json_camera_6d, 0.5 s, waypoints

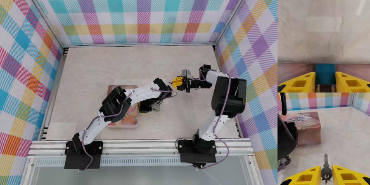R 202 -53 897, -96 -2 28, 14 -89 43, 13. L 9 91 941, -44 41 80, 2 89 -45, 24. Camera 913, -1 -45 -89
{"right": {"position": [0.202, -0.053, 0.897], "rotation": [-0.242, -0.453, -0.858, 0.145, -0.891, 0.430], "gripper": 0.013}, "left": {"position": [0.009, 0.091, 0.941], "rotation": [0.898, 0.179, 0.402, 0.024, 0.893, -0.450], "gripper": 0.024}}

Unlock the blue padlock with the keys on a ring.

{"right": {"position": [0.202, -0.053, 0.897], "rotation": [-0.248, -0.455, -0.855, 0.144, -0.890, 0.432], "gripper": 0.000}, "left": {"position": [0.007, 0.093, 0.942], "rotation": [0.895, 0.183, 0.407, 0.022, 0.893, -0.450], "gripper": 0.039}}
